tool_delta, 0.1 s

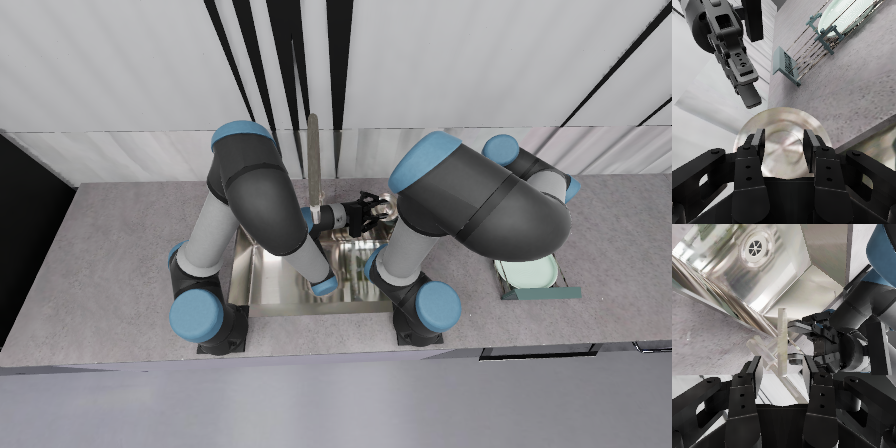R 252 743 520, -84 53 -11, -30 -63 -72, 37. L 164 781 495, 89 30 34, 0 75 -66, 33. Camera 944, 1 87 49, 100 -2 0

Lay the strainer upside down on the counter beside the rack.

R502500526500500500501 L500500500500500500467
